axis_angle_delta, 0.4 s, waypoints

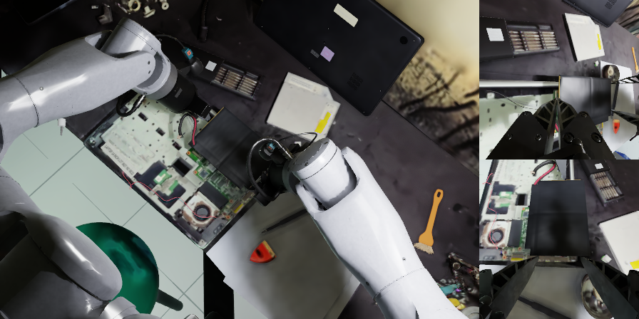R 368 188 55, 1 44 -90, 100 0 1, 68. L 367 355 58, 26 -40 -88, 2 -91 42, 0. Camera 92 7 1102, 24 22 -95, 68 -74 0

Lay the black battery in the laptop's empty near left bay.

right position: -3.9 5.9 1.1; rotation: 0.71 -0.02 -0.70 6.9
left position: -1.7 2.5 0.2; rotation: -0.39 0.07 -0.92 6.8
